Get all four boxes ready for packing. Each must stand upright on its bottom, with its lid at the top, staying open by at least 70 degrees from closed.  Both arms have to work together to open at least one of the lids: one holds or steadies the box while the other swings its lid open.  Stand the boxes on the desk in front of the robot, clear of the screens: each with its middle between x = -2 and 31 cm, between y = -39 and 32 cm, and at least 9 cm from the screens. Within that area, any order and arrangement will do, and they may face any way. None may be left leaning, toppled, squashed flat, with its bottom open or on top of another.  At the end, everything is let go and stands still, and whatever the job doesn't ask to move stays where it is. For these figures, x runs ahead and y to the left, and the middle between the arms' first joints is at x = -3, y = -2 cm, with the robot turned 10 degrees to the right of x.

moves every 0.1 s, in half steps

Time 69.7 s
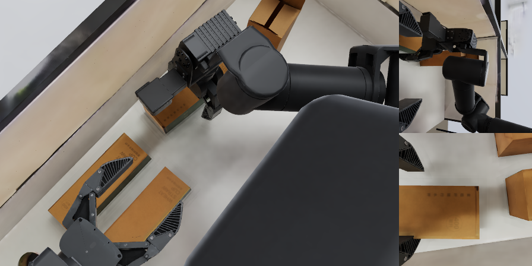C580 R495708304490599490435501576087e582650291 L488646260563526574576500435091e495642142

R500500500500500500471
R500500500500500500489
R500500500500500500492
R500500500500500500492
R500500500500500500492
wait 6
R499482487494500508490
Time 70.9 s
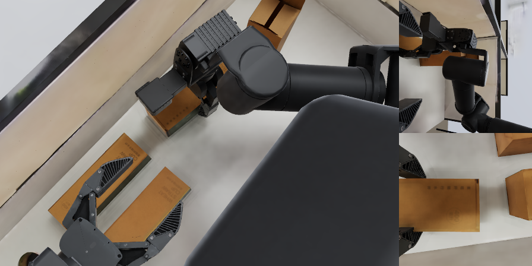C580 R495707304488599490435500576066e583650291 L488646260563526574576500435091e495642142

R499462473490502518490
R501462475491502517490
R503470477490502512490e531488512
R500484489496502507490e518490519
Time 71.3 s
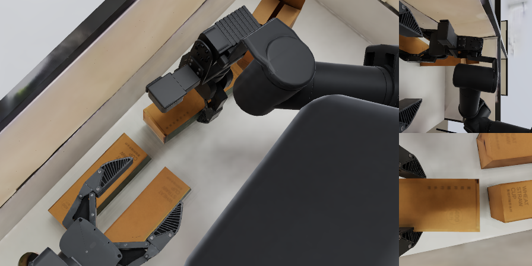C580 R495701300478596483436499577066e588649290 L488646260563526574576500435091e495642142

R501494499
R499498496
hold
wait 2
R505478479491502514490
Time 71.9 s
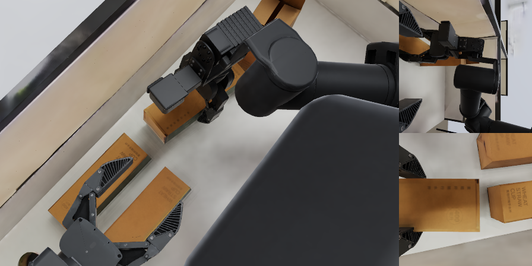C580 R494699298475595483436498577066e590649291 L488646260563526574576500435091e495642142

R508456459482504525490
R515466469487504518490
R518468469487506518490e560482473
R520458457481506526490e578474454
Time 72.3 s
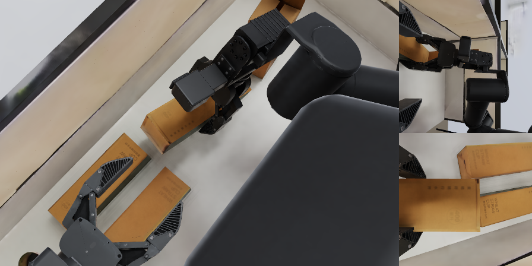C580 R496691291459587473439496579066e601646284 L488646260563526574576500435091e495642142

R527458455479506531490
R529464461478506529490
R531470465477506528490
R528472471477506528490
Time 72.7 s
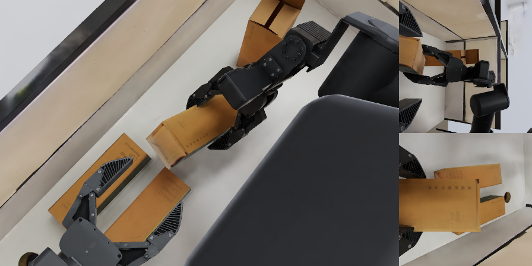C580 R499682281440570461442495581066e616640269 L488646260563526574576500435091e494642143

R526478478477506528490 L518496513499508501500
R525484482477504528490 L536490526496514504500
R523488486475504526490 L542484532497518506500
R520490489475504526490e522478485 L540482531498518504500
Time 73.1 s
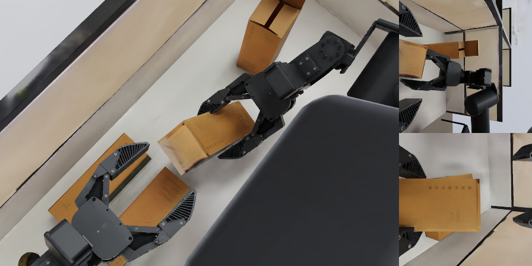C580 R502676277426546451444497583066e621634258 L494645265569529567570499428091e487645147

R516490491477502528490e517484500 L537486528498516504500
R516496491478500526490 L536486526498516504500
R512496492477500528490 L535490525498514504500
R509494495475502529490 L532494525498514504500
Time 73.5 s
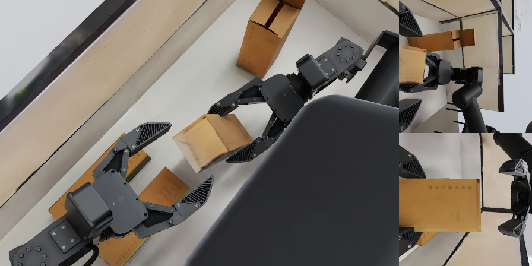C580 R505673274419520445444498583066e621634258 L501643270574532559562500422091e479648156

R504494496477502530490e484518518 L531498521499512501500
R503496497477500530490e478522526 L526502519499510501500
R503502497478498529490 L525502518499510501500
R499502499478500529490 L524500516500510503500
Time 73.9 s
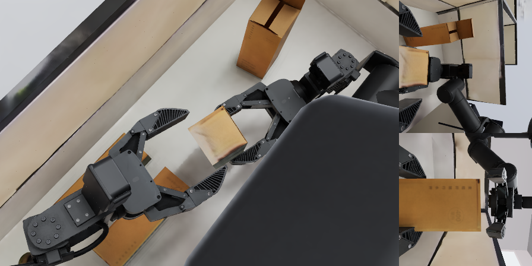C580 R506671274418492444444499583066e617639260 L506643274578534553556500417091e474649162

R497502500485502517490 L518506513
R496504501496502504490e501502524 L515510510
Re512494530 L512512510
L513510507
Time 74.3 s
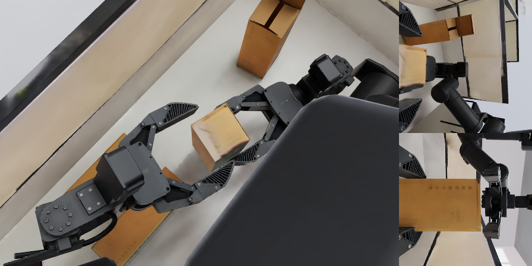C580 R506672274418486445444500583066e615641263 L509645276578535551555500416091e474650164

L513510507
L513508507
L511508506
Re507496516 L507506504
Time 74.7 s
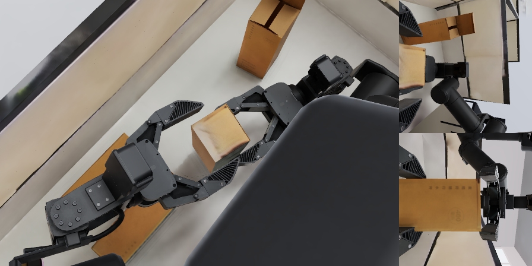C580 R506672274417486445445500583066e615640263 L511647277578535551555500416091e474650164

Re507496516 L504504504
hold
hold
hold
hold
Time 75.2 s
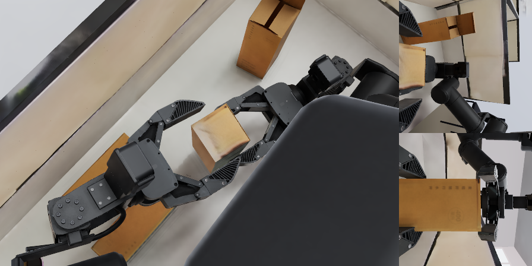C580 R506672273418486445444500583066e615640265 L511647277579534551555500416091e475650165

hold
hold
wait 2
L507504504500500500495
L515508510500500500495
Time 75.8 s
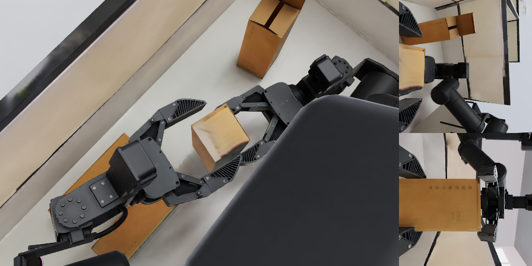C580 R506672274418486445445500583066e615640265 L511648278578535552555500416090e475650165

L519508512499500499490
L518508513499502499490
L511506509500502500490
L503502503500500500490
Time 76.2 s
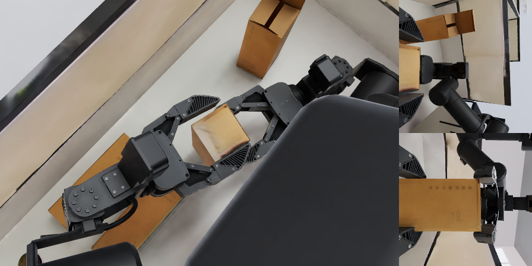C580 R506672274418486445445500583066e615640265 L515649280579534551554500416077e476651167

L500500500500500500490
L500500500500500500490
L500500500500500500490
L500500500500500500490
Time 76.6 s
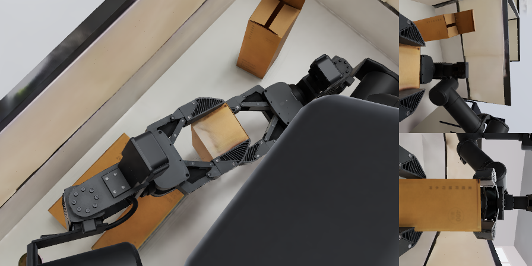C580 R506672274417486445445500583066e615640265 L515649280579534551554500416066e475651167

L500496500500500500490
L499492499500500500490
L499490499500500500495
L499488499500500500495
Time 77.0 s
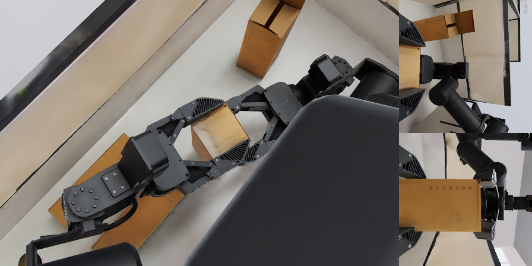C580 R506671274418486445445500583066e615640265 L515649280579535551555499416065e476651167

L499484499503500497495
L499482499504500496505
R500504500 L497478497509500489500
R501506501 L496474498513500485500
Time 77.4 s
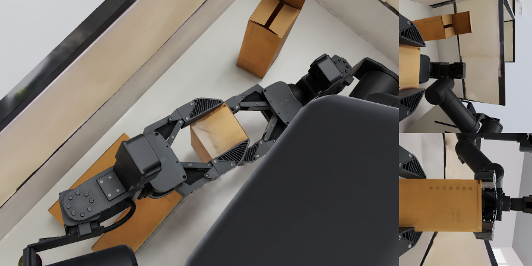C580 R505670274418485445444499583066e615640265 L514646280580529552555499416065e478651166

R503508500 L493470496516500479500
R503508500 L490474493516500476500
L486478491516500474500
L485478490516500474500
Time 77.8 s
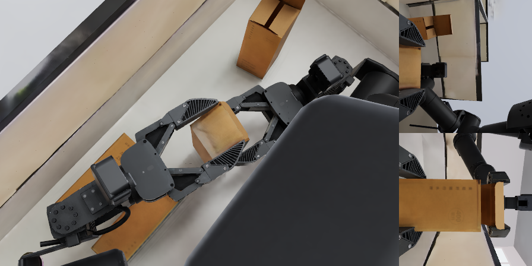C580 R506672274418486445445500583066e615640265 L512641278584508554554500416065e485652163

L482482487518500472500
L479482487518500469500
L478486485519500468500e516498493
L475488485519498468500e506498494
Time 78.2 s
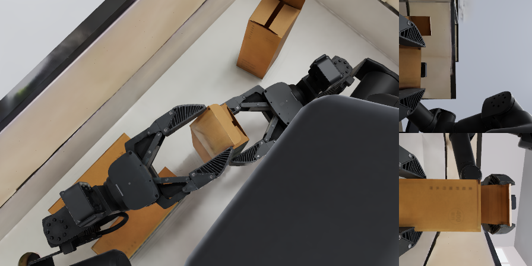C580 R506672274418486445445500583066e615640265 L508636276582481553554501416065e491652163

L485498490510500482500
L486502491507500485500
R499496501 L483496488512500481500
R499496501 L483498488512500481500e496500501
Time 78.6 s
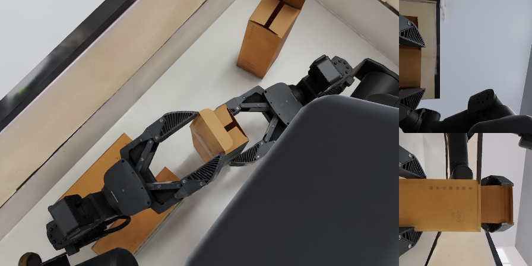C580 R506672273418486445444500583066e615640265 L505635274579468551554500416064e493652164

R499496501 L489500494506500489500e479498495
L492504494506500492500
L490504493507500487500
L487506493507500485500e491502505
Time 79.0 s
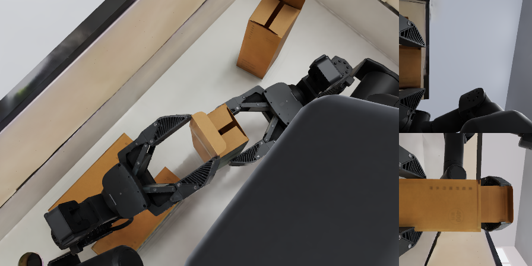C580 R506672274418486445445500583066e615640265 L503635272575455549555501416064e492653164

L487506493507500485500e484500504
L492508494506502492500
L497508497
L500506500
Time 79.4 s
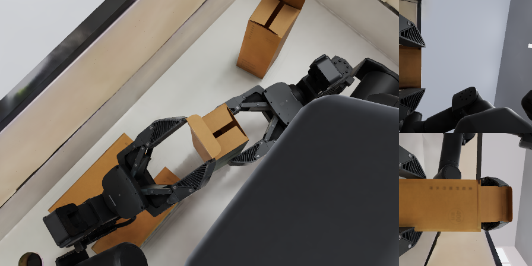C580 R506672274418486445445500583066e615640265 L501635271572449547555501416064e490653165

L500506500
L500506500
L500506500
L500504500
L500504500
L500504500
L500504500
L500504500
L500504500
L500504500
L500504500
L500504500497500500530
L501504499497500500530
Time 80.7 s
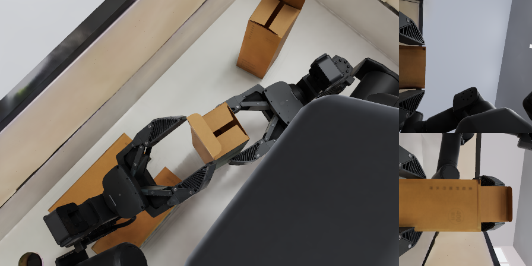C580 R506671274418485445445500583066e615640265 L501636271573450547554500416078e490653165

R500506497 L500500497500500500523
R501508499 L499496499500500500509
R500506500
R500504500
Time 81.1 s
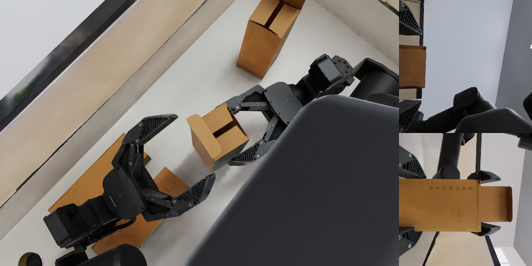C580 R506671274418486445445500583066e615640265 L501636271573450547554500416094e490653164

hold
hold
L489500494
L481500488
R502504517500516500490 L468494478
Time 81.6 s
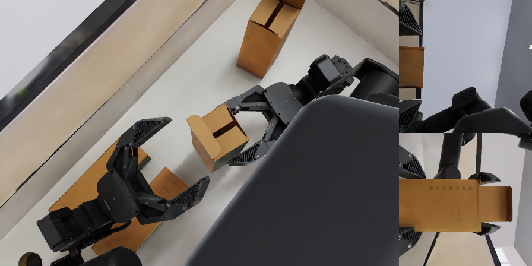C580 R506672274416486447446500584066e616640264 L498635269572450547554500416094e489652163

R502506534500532500490 L457486472e461488473
R506508538499536499490 L470516465497492514500e470482457
R506508538500536500490e511486471 L487548463494484528500
R506504524500522500490e511490495 L498538474495488518500
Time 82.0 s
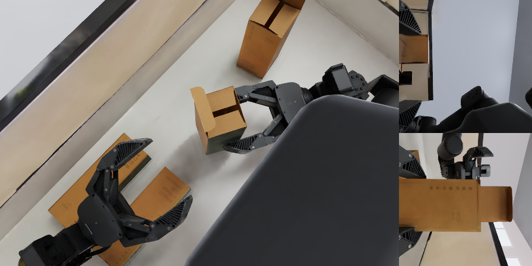C580 R506673282406486469468500595066e617638257 L493639263574459553560504420094e485649155

R507506516499518499490 L495538474497488517500
R503504530500526500490 L494554470497486523500
R504502524500524500490e506494489 L491552473494488520500
R504502527500524500490e509492497 L491552473494490520500
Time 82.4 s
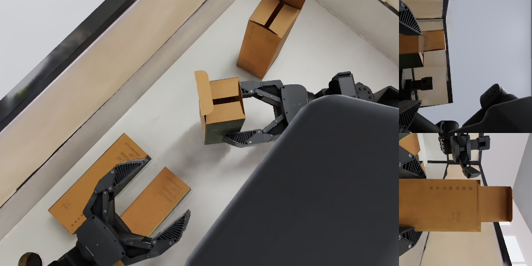C580 R506674287402486483483500599066e618637254 L492648258574470560565510424094e486646150

R505506526500524500490 L488560470496488525500
R505506523500522500490 L491556473495488521500
R505504528500526500490e500496489 L489556474492490521500
R505502534500530500490e503496494 L487564471494488525500
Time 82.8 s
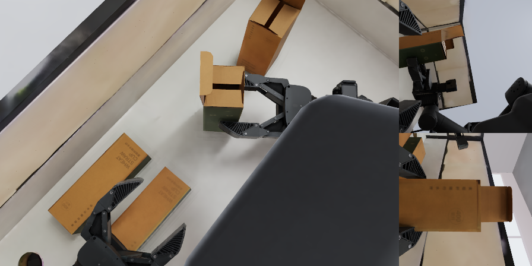C580 R507675295401487504504500600066e617636251 L490661252573487567568520430094e488644146

R504504518500520500490 L486554477495490521500
R505504523499524501490 L488554478491490522500
R505506534499532501490 L485560478488488528500
R505504523500524500490e501500501 L491542481492490518500
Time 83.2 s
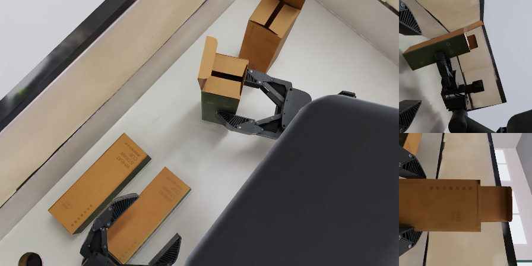C580 R508676300404486523523500597066e614637245 L487672248568504573569528434094e491642143

R505504526500526500490e504500507 L489542483490490518500
R504508524500528500490 L486556483484488526500
R502510526500534503490 L482552481479486528500
R505510531501538501490 L483544483478486526500
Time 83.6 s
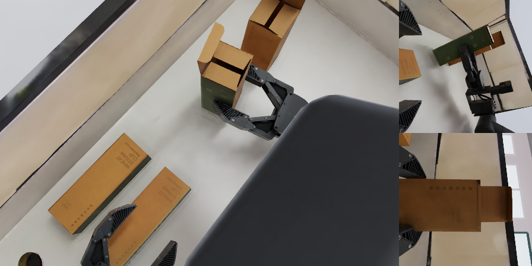C580 R509678306411487544544500590066e611638242 L484683244559526577569533436094e495639138

R504516521500524500490e483512502 L485538487475488526500
R503520509499508501490e507514540 L486532488472488523500
R497516497 L486524491473488520500
R496510496 L486520494471488519500
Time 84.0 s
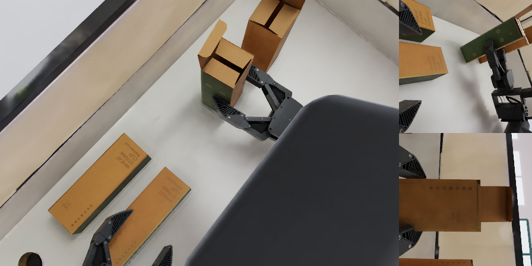C580 R509682307414487550550500586066e610639244 L480691242546551573569531435094e501635134

Re510504531 L486514497468488516500
Re519502540 L487508498469488513500
R496498496 L489502500469490510500
R496498496 L491498503467492509500
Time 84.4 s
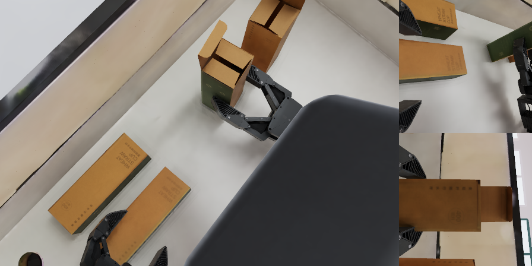C580 R509682308415487550551500586066e612640249 L477694240535570562572522434094e506634134

Re512500530 L490494507467494506500
Re515500539 L490490510470496503500
R496496496 L494490511482498501500
L494488511483498500500
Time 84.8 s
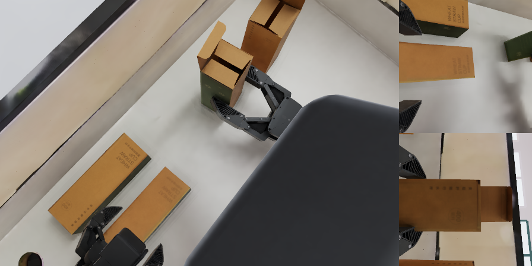C580 R509682307414486549550500587066e613640253 L474694240531584544574508433094e502640140

L490492504475496499500
Re510500534 L491488511480498499500
Re510500534 L498492513493500498500e459510512
R497500497 L500498508e472498496
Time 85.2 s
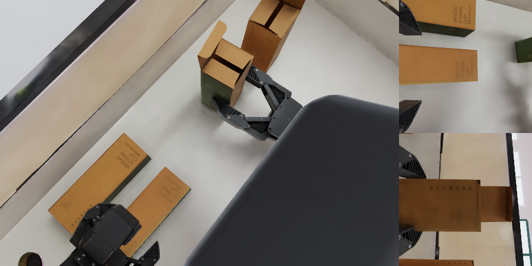C580 R509682307414486550550500587066e614640256 L473692241531588535576500435094e496644145

hold
hold
hold
hold
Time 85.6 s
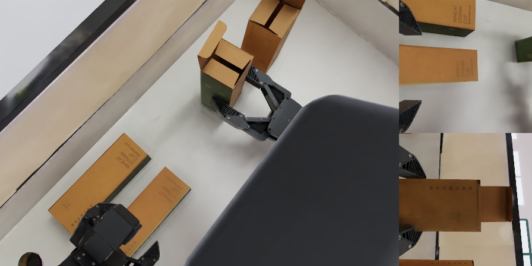C580 R509682307414486550550500586066e614640256 L473692241531588535575500434094e495644145

hold
hold
hold
hold
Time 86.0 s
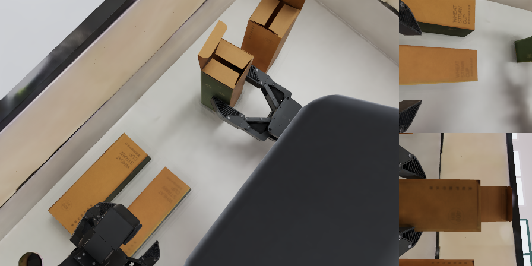C580 R509682307414486550550500586066e615640257 L473692241531588535575500434094e495644145

R500500500500500500525 L510520510
R500500500500500500525 L519542523
R509498495500500500520 L526554525
R520496489500500500507e514490509 L525556523e495506510
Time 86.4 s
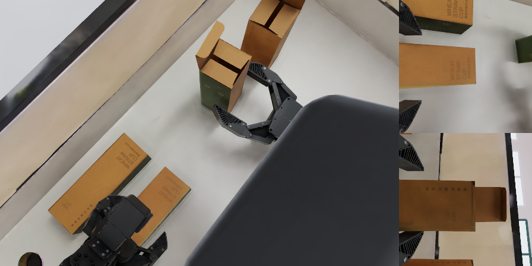C580 R510682307415486550551500586089e615639257 L476701245531588535576500435094e496645147

R543494476e525480504 L519546517e493504507
R555490465 L515536513
R543496473 L508522509
R529484481516492499500 L504508504
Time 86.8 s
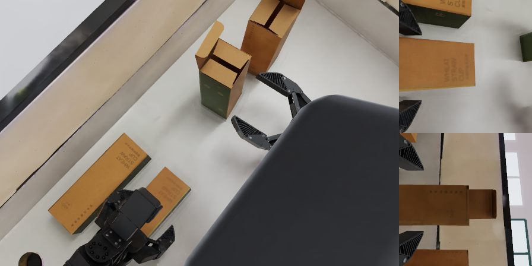C580 R518679301414485548549498587089e620635256 L478707247531588535575499434094e495646148

R522466479530486499500
R523466484533486497500
R522466479533486497500
R517468481533486494500
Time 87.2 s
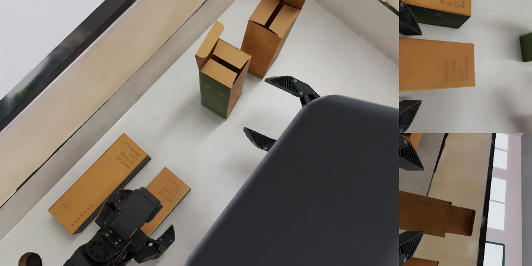C580 R522672295408477532537476590089e623633257 L478707248531588535575499434094e495646148

R513468482533486491500e527474508
R508468479531486487500e534464504
R501472477530486482500
R494476473529488478500
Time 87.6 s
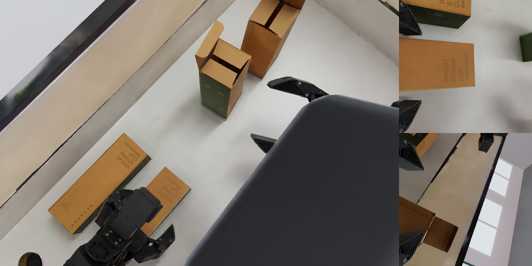C580 R522667289403482517524453585089e629626257 L478707248531588535575500434094e495646148

R487478474525488474500
R478478474516488471500
R471480472512488469500
R465478472505488468500
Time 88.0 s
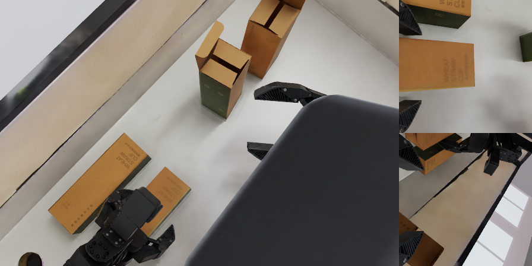C580 R516664284400503506503440580089e635615253 L478707248531588535575500434094e495646148

R461478473498488466500
R460476472492488469500
R460476475488486470500
R462476475484484471500
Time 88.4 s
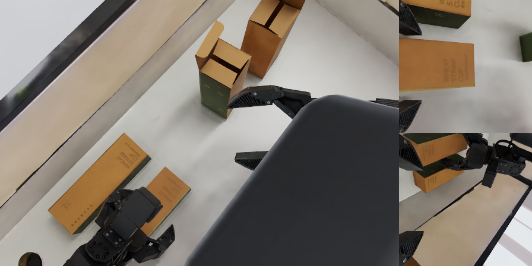C580 R509662279403525497483446583089e639607252 L478707248531588535575500434094e495646148

R464472476482484475500
R468472478478482480500
R471470478475482482500
R478470480476480487500
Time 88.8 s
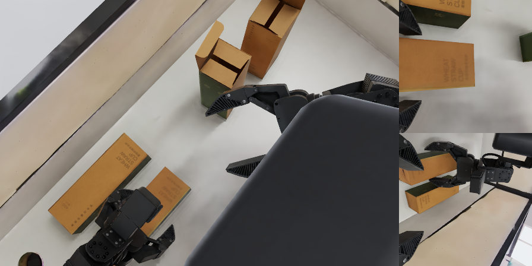C580 R503658273412540476462469587089e639610259 L478707248531588535575500434094e495646148

R484470480475480491500
R495474483473480495500
R500474483473478498500
R513484488474480502500
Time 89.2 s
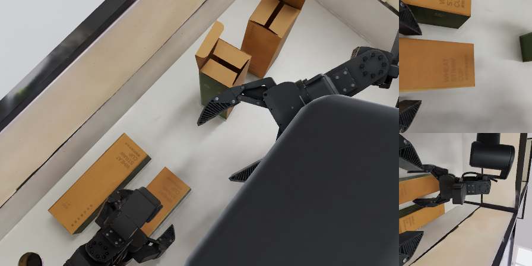C580 R502652267419535454447489584089e637615267 L478707248531588535575500434094e495646148

R519488491476484506500e491516508
R516496496483490502500e493510501
R513496499490494504500
R513496496490494507500
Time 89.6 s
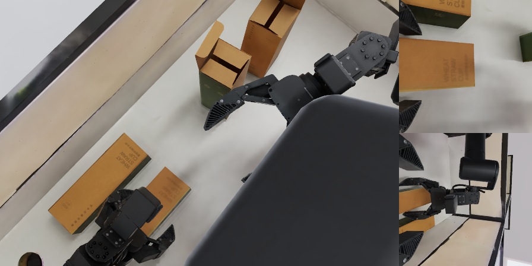C580 R506650265422526443441496580089e636617268 L478707248531588535575500434094e495646148

R514500498490496504500
R513500496491496505500
R513498496491496505500
R513500496490496504500
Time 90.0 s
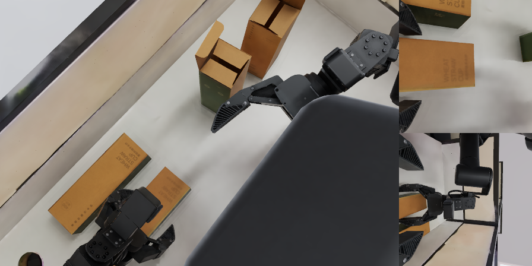C580 R509650264423519439438499578089e636617268 L478707248531588535575500434094e495646148

R510498496493498504500
R504500499
hold
hold
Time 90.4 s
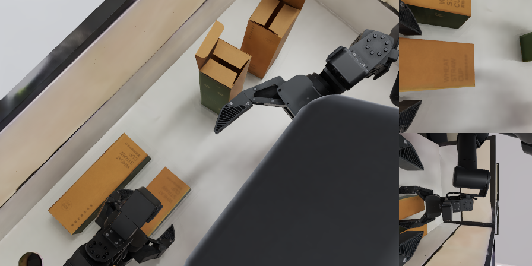C580 R509650264423517438437499578089e636618268 L478707248531588535575500434094e495646148

hold
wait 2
L500500500500500500464
L500500500500500500464
L500500500500500500470
